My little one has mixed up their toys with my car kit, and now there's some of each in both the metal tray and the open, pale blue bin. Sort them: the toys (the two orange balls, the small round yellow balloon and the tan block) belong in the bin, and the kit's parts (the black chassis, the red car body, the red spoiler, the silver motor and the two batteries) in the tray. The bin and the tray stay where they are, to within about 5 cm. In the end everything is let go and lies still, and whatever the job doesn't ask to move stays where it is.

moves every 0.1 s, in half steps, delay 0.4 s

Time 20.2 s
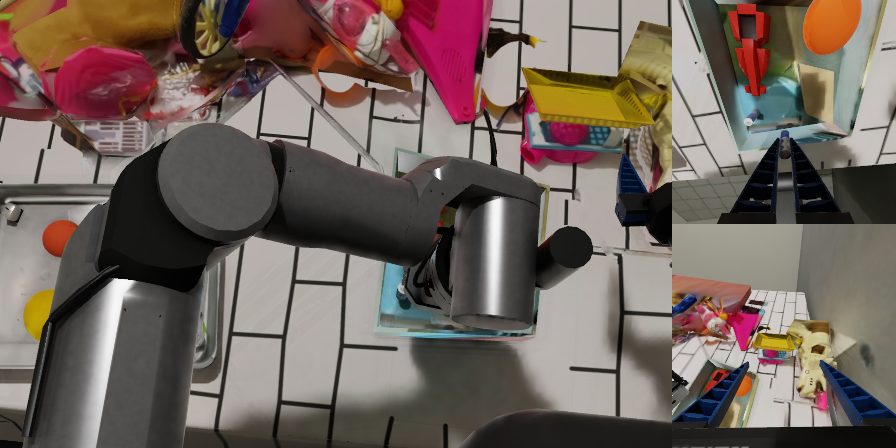C575 R586692320497559581600499504101e591685210 L535730289500600504598500480013e477630287

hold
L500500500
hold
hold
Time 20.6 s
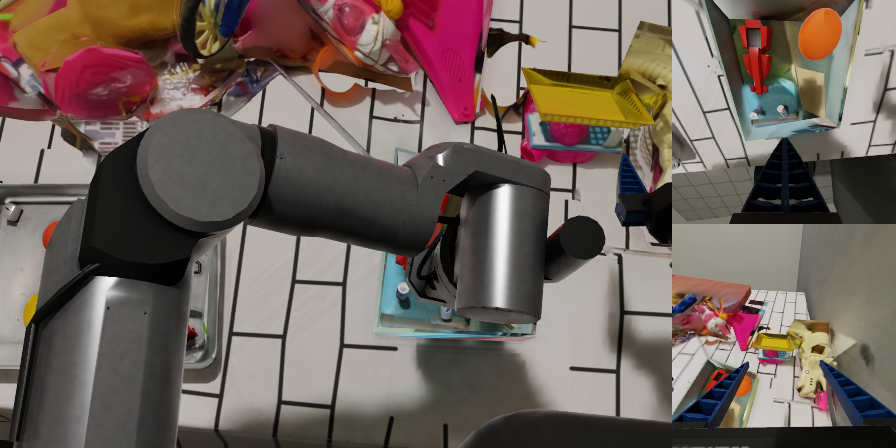C575 R586692320497559581600499504101e591685210 L535724289501600504598500480000e475626288

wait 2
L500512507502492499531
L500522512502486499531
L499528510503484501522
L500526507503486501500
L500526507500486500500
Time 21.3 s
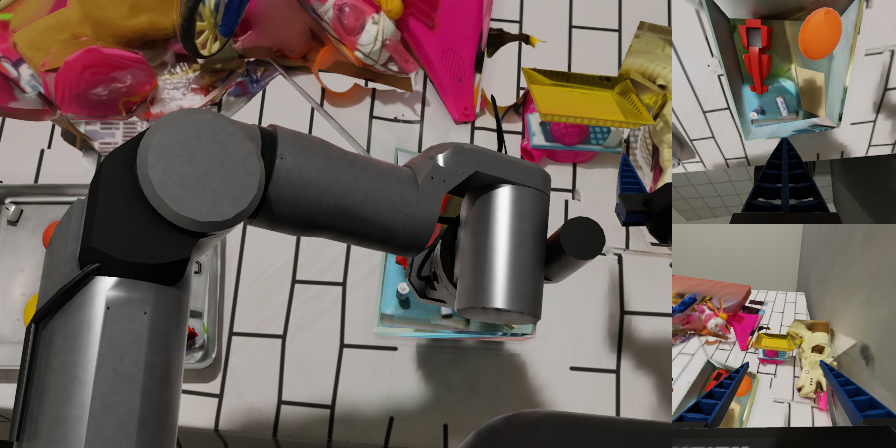C575 R586692320497559581600499504101e591685210 L535724290501600505598500482009e476626288

L499528510502486499500
L501530509503486501500
L500532507503486501500
L499524506502490499500
